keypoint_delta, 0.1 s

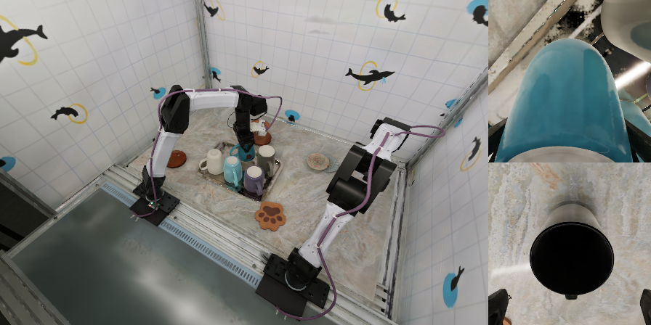R 407 636 469, 0 100 -1, 75 0 -66, 96. L 0 675 717, 4 100 2, 29 0 -96, 71. Camera 783, 0 74 67, 100 0 0

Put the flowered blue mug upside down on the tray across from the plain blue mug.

R500498500497500505503501498 L500500500494500514503500482
